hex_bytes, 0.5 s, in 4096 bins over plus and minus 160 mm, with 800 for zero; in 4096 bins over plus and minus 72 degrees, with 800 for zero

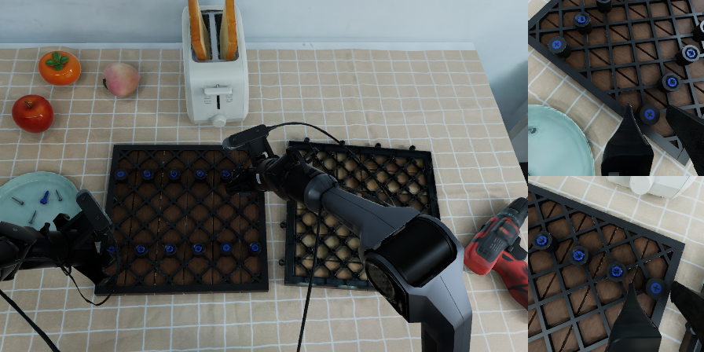R 32 824 443, -21 87 45, 90 0 43, 47. L -229 820 283, 39 86 33, 64 0 -77, 46. Camera 863, 6 88 47, 100 -7 0

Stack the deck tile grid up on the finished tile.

801803807804801804FBC7FD80880580A800805FF9
